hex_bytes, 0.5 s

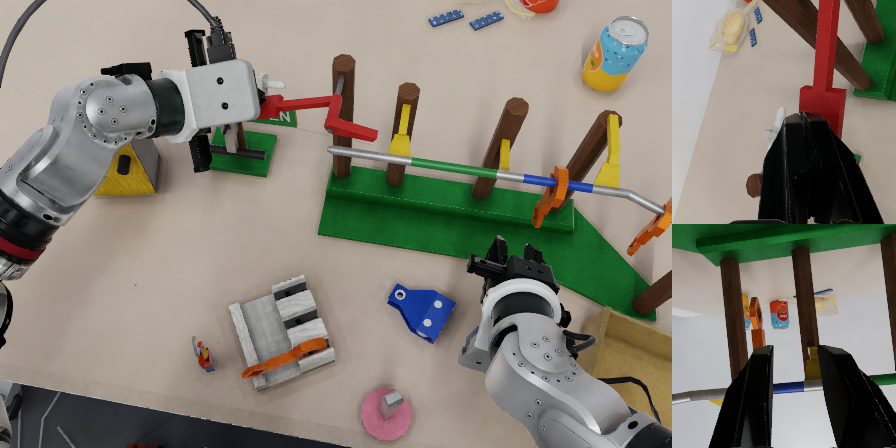R 174 520 243, 18 51 84, -96 -10 27, 25. L -80 463 384, 65 53 54, 16 60 -78, 0. Camera 662, 0 89 46, 100 0 0

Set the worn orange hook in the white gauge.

78A74C84C79A6ED744AF5800800800800800800FFF
